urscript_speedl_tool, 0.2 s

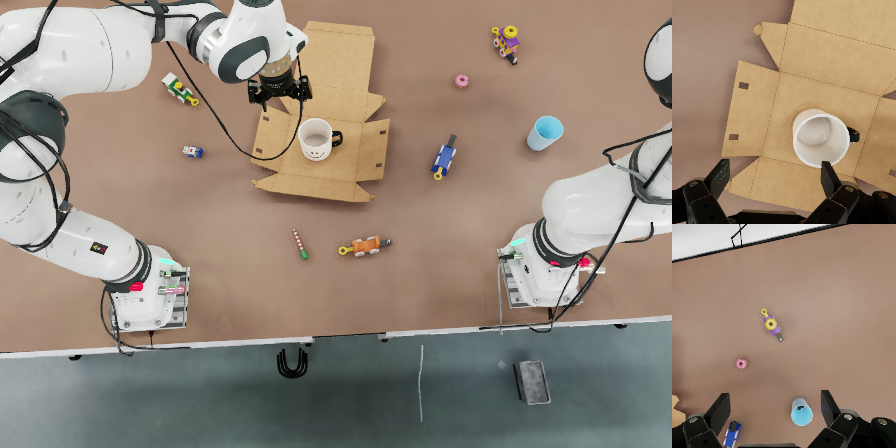R 542 656 874, 3 100 7, 99 -2 -13, 88. L -146 935 611, 1 100 0, 100 -1 7, 89. Camera 1139, -1 95 31, 100 1 0

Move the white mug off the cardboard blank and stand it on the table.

speedl(in_tool([0.000, 0.000, 0.000, 0.00, 0.00, 0.00]), a=5) # right
rq_move(0) # right
speedl(in_tool([-0.022, 0.031, 0.021, 0.00, 0.00, 0.00]), a=5) # left
rq_move(0) # left
